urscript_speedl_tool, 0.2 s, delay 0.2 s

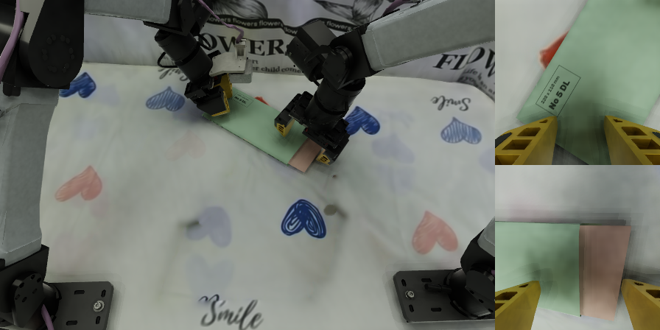R 115 499 388, -17 98 11, 80 20 -57, 75. L -41 498 499, 50 86 -4, -9 1 -100, 42. Camera 520, 1 83 56, 100 -1 0

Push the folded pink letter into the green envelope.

speedl(in_tool([-0.002, -0.037, 0.007, 0.00, 0.01, 0.02]), a=5) # right
rq_move(51) # right
speedl(in_tool([0.001, 0.001, -0.003, 0.03, 0.01, 0.00]), a=5) # left
rq_move(140) # left
